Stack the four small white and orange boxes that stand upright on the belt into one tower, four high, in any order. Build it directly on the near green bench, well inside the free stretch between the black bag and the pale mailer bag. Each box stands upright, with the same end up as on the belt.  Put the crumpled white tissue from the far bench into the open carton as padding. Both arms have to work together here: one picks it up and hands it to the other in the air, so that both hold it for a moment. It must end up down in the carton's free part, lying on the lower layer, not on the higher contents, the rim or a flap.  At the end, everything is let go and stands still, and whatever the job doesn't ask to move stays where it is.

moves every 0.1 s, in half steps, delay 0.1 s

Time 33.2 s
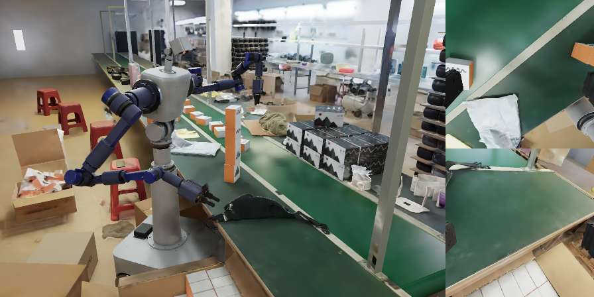C520 R496680568588536469478473406083e345667600 L559624791498599486485485402082e521589868

L552560604496436499500
L552560604496438499500
L552562604496438499500
L552562603496436499500
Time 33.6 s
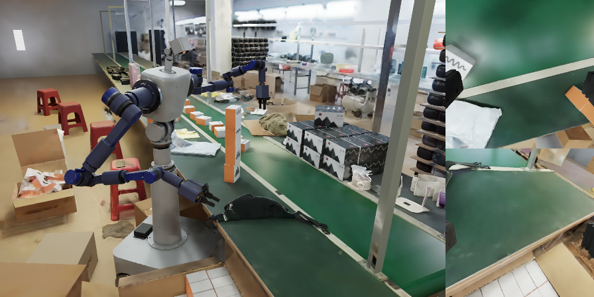C520 R496680568588536469478473406083e345667600 L571637813506598483532482407082e506592880

L552562603496436499500e447510530
L555562601497438497500e459510521
L557566599497438497500
L562564595497438497500
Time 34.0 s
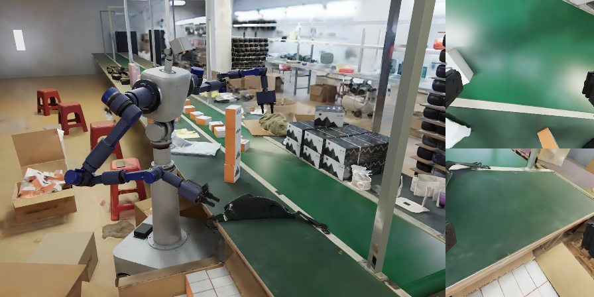C520 R496680568588536469478473406083e345667600 L583650835516597485572478434082e497594885

L563566594497438497500
L568566590499438496500
L571566585499438496500
L576566581501438496500
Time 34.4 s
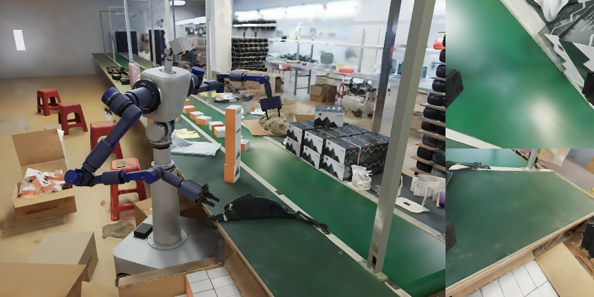C520 R496680568588536469478473406083e345667600 L598664855525597493594474476082e498595884

L579566578501440496500
L577562568501450496500
L576558558501460496500e558542454
L559544540499476498500e548538457
